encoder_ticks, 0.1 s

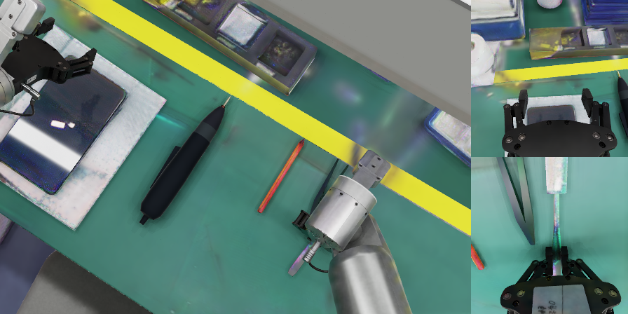R joints 51 42 -78 -80 136 39 -64, 404 -225 9, 0 0 -100, -15 -99 0, 9. L joints 7 21 4 -124 -29 61 9, 459 217 204, 79 -13 -60, -16 -99 1, 70. Camera 224 -173 1207, 19 10 -98, 46 -89 0
2623,2525,1156,1140,3599,2493,1322,9,2128,2283,2090,632,1719,2740,2152,70

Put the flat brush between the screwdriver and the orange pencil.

2623,2525,1155,1140,3600,2492,1316,3,2128,2283,2090,632,1719,2740,2152,70
